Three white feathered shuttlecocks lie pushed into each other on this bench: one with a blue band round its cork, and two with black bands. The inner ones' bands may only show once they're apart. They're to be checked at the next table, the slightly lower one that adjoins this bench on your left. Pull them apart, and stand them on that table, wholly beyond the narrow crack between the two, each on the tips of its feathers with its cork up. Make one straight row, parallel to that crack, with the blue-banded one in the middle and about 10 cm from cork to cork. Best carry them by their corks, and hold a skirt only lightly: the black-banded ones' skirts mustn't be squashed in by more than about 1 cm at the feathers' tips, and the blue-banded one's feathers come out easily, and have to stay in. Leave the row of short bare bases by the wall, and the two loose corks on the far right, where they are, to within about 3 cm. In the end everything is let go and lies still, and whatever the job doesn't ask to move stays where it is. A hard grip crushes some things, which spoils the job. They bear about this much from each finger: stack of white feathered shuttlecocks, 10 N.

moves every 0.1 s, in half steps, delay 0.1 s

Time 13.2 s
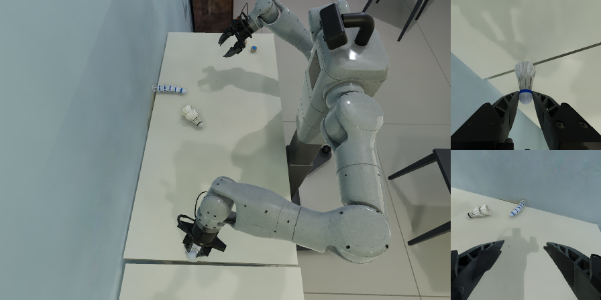C561 R496715505424559474466498594079e608701481 L478717276470586459590512458022e572642279

L540472417477488490500e519502497
L532480442483490493500e512502498
L518486466490494496500e508502499
L506494487e504500501
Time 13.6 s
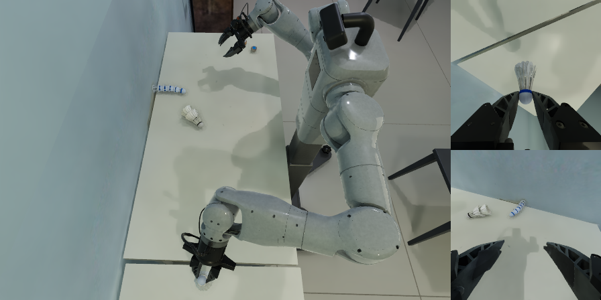C561 R496715505424559474466498594079e608701481 L485713261478580445593500463022e575642278

L501496494
hold
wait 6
L497526504e492500501
L495580505e473500504
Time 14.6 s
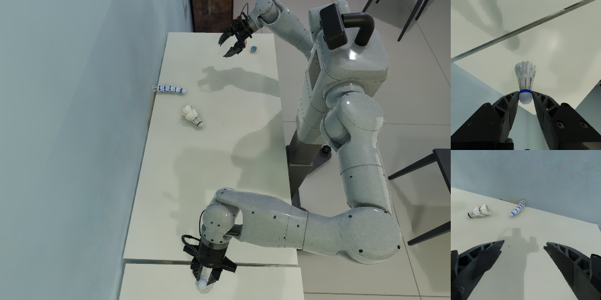C561 R496715505424559474466498594079e608701481 L486712259479580444593500464022e575642278

L504622503e459500505
L515606494e465500504
L515552494e483500503
L504512499
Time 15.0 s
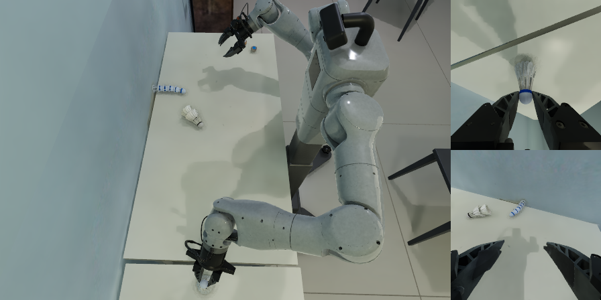C561 R496715505424559474466498594079e608701481 L486730259479580444593499464022e569642279

hold
hold
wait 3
L500500502500500500518
L500500500500500500518
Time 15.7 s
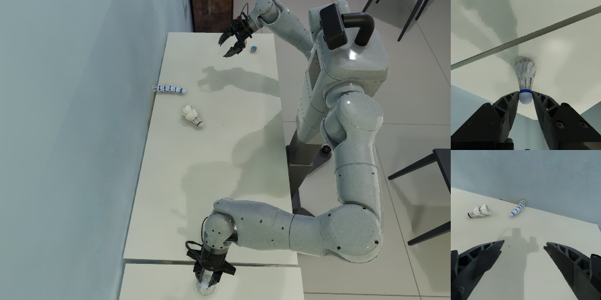C561 R496715505424559474466498594079e608701481 L486731259479580443593499464022e569642279

L500502500500500500511
hold
hold
hold
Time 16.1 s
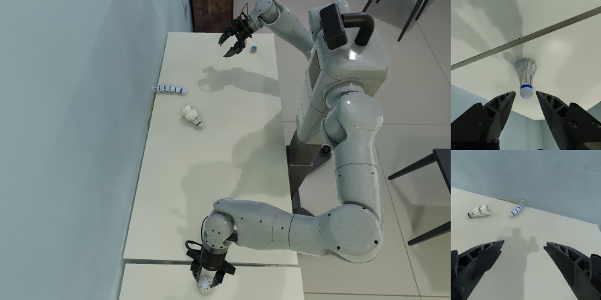C561 R496715505424559474466498594079e608701481 L486731259479580443593499464040e569642279

hold
L502488502
L503478507
L500468510
L498468510
L499476508
